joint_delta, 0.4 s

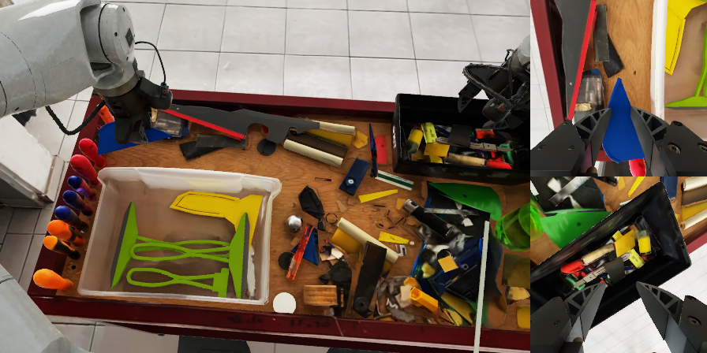R joints 11 -45 -24 -67 0 -35 68, 546 -294 127, 12 5 -99, 55 83 11, 51. L joints 149 47 -119 -77 -41 11 -60, 469 348 94, 0 -1 -100, -100 0 0, 38. Camera 87 79 745, 42 4 -90, 8 -100 0

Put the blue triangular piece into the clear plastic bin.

R500500500500500500500501 L480484506457509518514493
